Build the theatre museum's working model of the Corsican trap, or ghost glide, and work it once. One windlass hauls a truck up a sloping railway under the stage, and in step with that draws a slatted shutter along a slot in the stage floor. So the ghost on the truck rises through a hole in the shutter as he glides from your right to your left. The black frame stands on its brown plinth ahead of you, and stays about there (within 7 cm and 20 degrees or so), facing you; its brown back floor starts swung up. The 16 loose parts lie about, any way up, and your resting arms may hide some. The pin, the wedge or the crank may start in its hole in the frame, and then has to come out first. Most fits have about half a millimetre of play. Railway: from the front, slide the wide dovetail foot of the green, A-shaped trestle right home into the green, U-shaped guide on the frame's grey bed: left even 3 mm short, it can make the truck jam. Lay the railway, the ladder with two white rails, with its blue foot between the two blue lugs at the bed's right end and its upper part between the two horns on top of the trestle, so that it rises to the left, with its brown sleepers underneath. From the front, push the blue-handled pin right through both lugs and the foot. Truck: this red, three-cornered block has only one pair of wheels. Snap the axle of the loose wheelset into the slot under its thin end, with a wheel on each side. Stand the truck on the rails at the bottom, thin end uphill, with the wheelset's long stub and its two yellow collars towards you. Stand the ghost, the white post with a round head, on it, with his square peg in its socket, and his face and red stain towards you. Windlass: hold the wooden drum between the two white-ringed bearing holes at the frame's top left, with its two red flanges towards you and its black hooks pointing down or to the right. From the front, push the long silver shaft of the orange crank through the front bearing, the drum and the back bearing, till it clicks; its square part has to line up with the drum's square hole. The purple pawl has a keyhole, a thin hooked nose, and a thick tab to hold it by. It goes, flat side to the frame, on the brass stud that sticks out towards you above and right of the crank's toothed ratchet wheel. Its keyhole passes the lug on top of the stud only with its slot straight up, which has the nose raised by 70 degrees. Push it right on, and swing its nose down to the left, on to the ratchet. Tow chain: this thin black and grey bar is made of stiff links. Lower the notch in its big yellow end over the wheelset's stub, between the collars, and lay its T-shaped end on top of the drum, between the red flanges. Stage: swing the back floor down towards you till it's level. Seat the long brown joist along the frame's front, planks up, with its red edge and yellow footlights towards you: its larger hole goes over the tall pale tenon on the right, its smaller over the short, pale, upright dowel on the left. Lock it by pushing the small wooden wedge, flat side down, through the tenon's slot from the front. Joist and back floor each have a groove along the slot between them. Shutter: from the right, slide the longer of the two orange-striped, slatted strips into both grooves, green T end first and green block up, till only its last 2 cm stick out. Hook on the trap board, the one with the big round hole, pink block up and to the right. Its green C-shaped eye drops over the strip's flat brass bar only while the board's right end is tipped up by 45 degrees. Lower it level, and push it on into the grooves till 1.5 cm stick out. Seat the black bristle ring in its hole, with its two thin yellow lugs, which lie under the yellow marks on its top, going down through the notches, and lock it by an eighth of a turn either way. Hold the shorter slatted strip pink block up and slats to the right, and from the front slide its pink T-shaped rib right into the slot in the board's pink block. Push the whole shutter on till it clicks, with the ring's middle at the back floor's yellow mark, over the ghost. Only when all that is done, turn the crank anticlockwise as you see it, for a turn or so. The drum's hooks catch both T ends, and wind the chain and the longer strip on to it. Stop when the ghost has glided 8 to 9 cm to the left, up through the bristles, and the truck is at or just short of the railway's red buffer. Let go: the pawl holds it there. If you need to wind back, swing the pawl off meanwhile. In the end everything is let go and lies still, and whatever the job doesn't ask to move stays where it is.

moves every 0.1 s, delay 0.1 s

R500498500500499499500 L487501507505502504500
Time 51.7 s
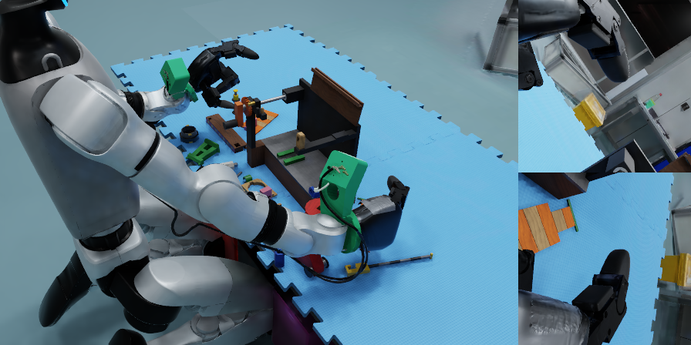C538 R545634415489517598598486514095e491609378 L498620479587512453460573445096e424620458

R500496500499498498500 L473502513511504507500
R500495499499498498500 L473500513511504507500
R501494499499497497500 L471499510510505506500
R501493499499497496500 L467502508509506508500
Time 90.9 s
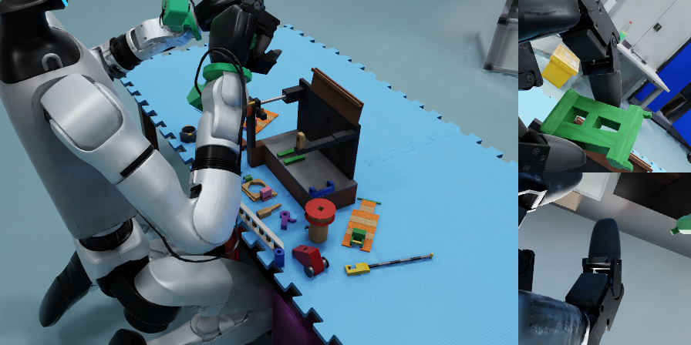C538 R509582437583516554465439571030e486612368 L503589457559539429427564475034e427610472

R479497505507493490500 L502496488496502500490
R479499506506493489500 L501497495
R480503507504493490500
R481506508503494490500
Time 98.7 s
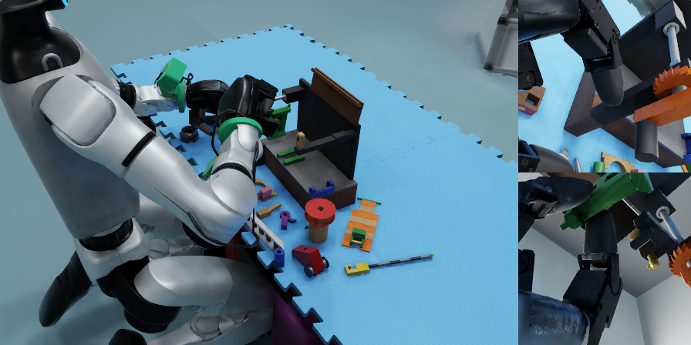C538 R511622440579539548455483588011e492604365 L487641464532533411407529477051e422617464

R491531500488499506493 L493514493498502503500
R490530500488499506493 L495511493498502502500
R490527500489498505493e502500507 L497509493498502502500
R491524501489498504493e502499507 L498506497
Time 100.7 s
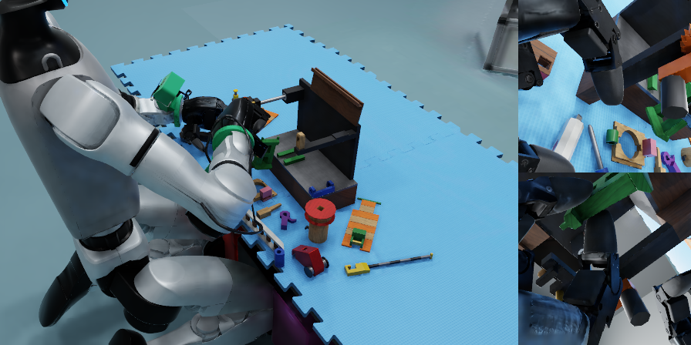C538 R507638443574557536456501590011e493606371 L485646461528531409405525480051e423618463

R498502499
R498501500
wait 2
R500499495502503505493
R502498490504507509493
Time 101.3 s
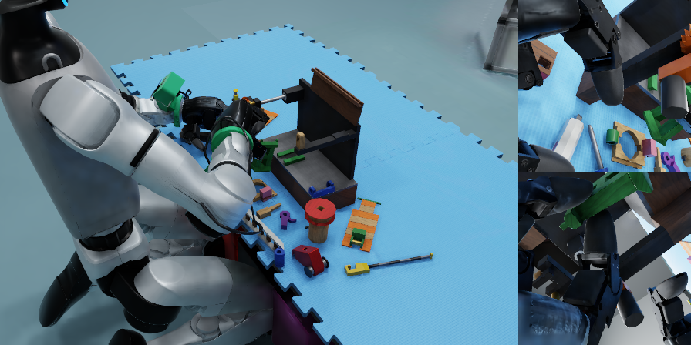C538 R506639443573559535456502590011e492606370 L485646461528531409405525480051e423618463

R504495486505511512493
R507492486506513512493
R507492485506513512493
R507492484506513512493
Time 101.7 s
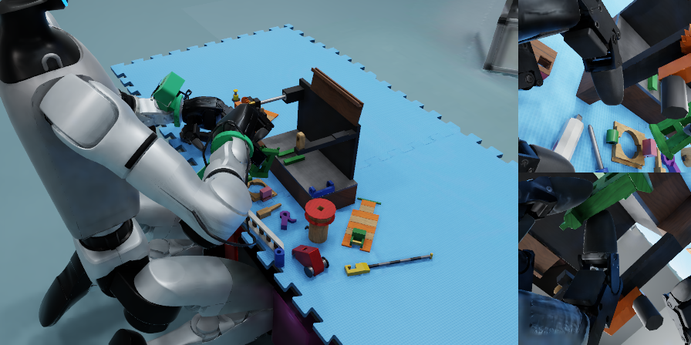C538 R507639437568568528468492595011e491606366 L485646461528531409405525480051e423618463

R507491482506514512493
R507491480506514512493
R508491480506514511493
R508491481506513510493
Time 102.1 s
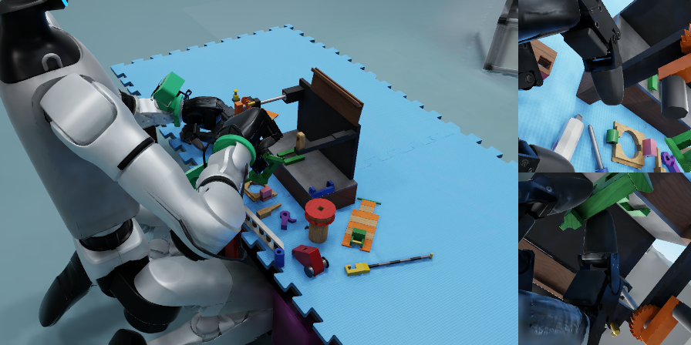C538 R508638431563575523483485597011e489606361 L485646461528531409405525480051e423618463

R508491482505512509493
R509492482504511508493
R511491479503512508493
R513491477503514509493
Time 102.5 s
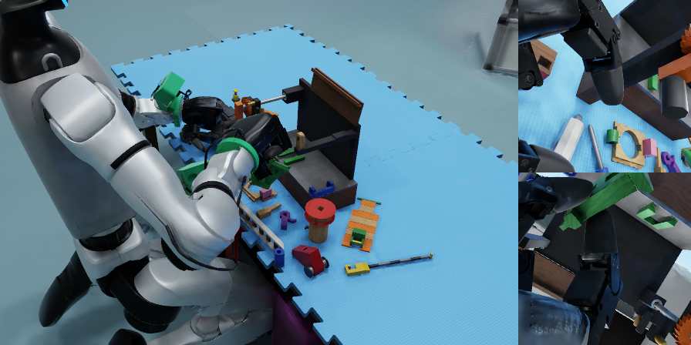C538 R510636424557580518499479598011e487605356 L485646461528531409405525480051e423618463

R514490475503515509493
R515490474503515509493
R515491476502513507493
R514491479502512506493
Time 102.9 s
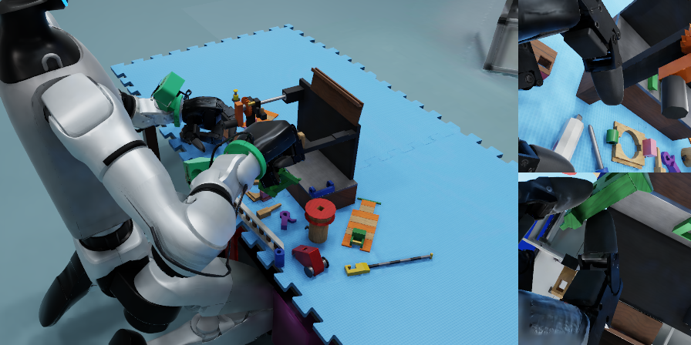C538 R514633414549587510519478596011e485601350 L485646461528531409405525480051e423618463

R513493482502511505493
R514494483501510504493
R516495483501510504493
R517495483500511504493
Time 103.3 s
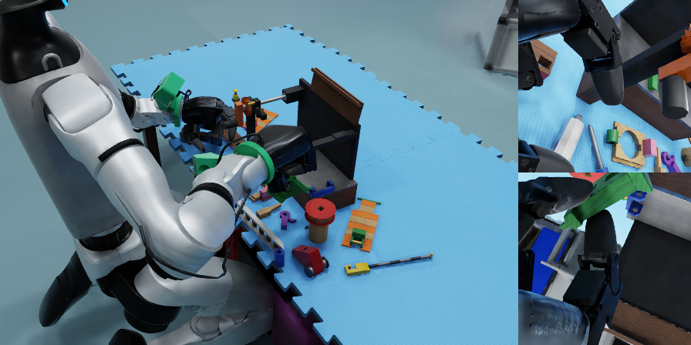C538 R517632409544590506531478593011e485598347 L485646461528531409405525480051e423618463

R519495481501512504493
R522496479501514505493
R523497478501514505493
R523497480501513505493
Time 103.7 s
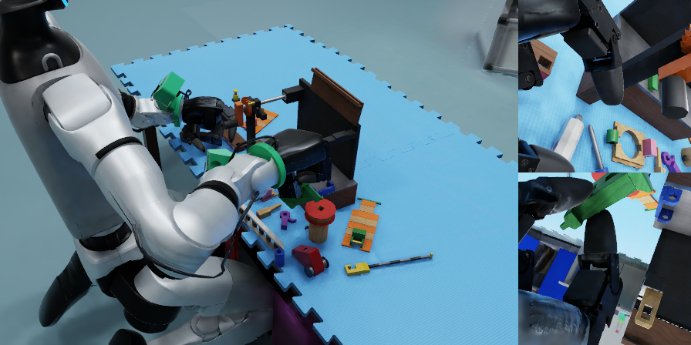C538 R522631403538592502545480587011e484596346 L485646461528531409405525480051e423618463

R522498480501513505493
R521499480502513505493e497501497
R519500480502512505493e496502497
R519500481503512505493
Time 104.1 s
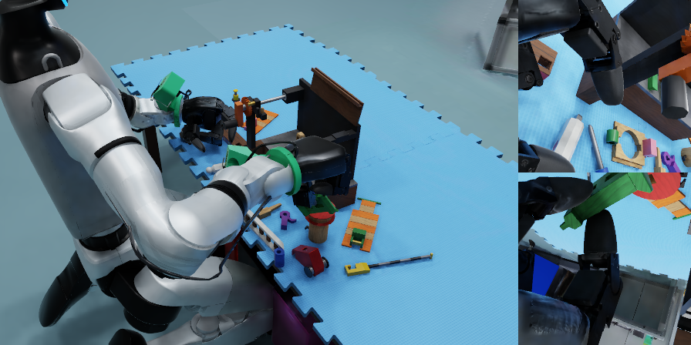C538 R527631398531595499558482580011e484596345 L485646461528531409405525480051e423618463

R517500483503511504493
R515502483503511505493
R515505482503512506493
R516506480504513507493
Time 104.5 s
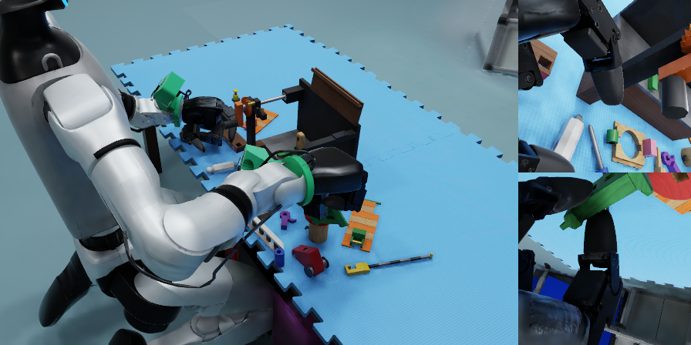C538 R531633393524597500568483572011e483597345 L485646461528531409405525480051e423618463

R516510477505515509493
R516512474506517511493
R515514473507518512493
R513515472507518512493
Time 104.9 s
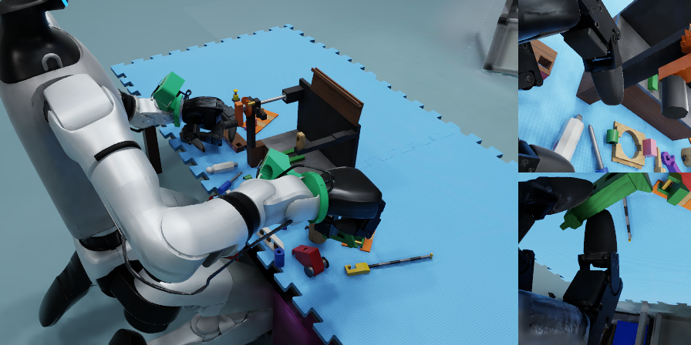C538 R535637386511599503581489557011e482598345 L485646461528531409405525480051e423618463

R510516472508518512493
R509517473508518512493
R507516475509517512493
R506514477508515510493
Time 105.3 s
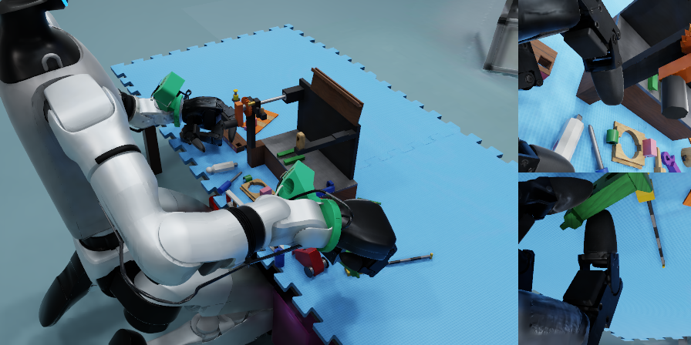C538 R537644379497599512592498539011e482600346 L485646461528531409405525480051e423618463

R504508483505511506493
R503506485504509505493
R502506487504508505493
R503506487504508505493
